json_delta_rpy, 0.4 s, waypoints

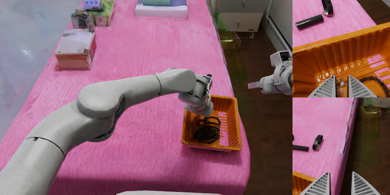R 712 -358 153, 70 12 -71, 18 -98 1, 36. L 681 -165 27, 51 -24 -83, -43 -90 0, 20. Camera -57 21 805, 72 5 -69, 5 -100 -2

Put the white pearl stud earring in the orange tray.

{"right": {"position": {"x": 0.1, "y": 0.0, "z": -0.1}, "rotation": {"roll": 0.0, "pitch": 0.1, "yaw": 0.0}, "grip": 0.31}, "left": {"position": {"x": 0.2, "y": 7.4, "z": 62.6}, "rotation": {"roll": 0.3, "pitch": 0.4, "yaw": -0.3}, "grip": 0.18}}
